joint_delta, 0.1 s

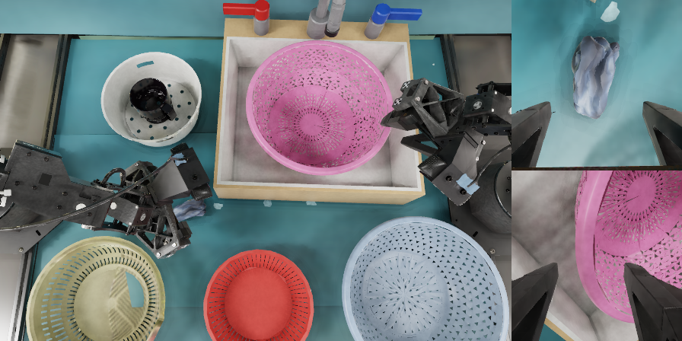R joints -17 -36 55 -7 44 -74, 94 -233 145, 22 41 -88, 44 77 47, 46. L joints -11 -3 42 16 38 -52, -28 142 64, 13 -26 -96, -88 -48 1, 64. Camera -129 3 677, 28 0 -96, 0 -100 0

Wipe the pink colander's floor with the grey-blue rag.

R496519508500475499499 L502517504505485491500
